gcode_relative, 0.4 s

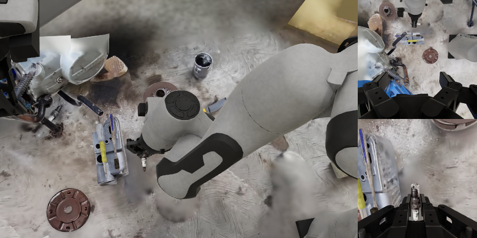R 304 148 58, 4 31 -95, -7 -95 -31, 15. L 299 304 521, 0 -1 -100, -100 2 0, 85. Camera 0 104 1019, 37 -6 -93, -17 -99 0

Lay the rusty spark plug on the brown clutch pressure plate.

T1 G91 G1 X-42.6 Y16.7 Z18.0 A-0.6 B-2.0 C10.9 S0.2
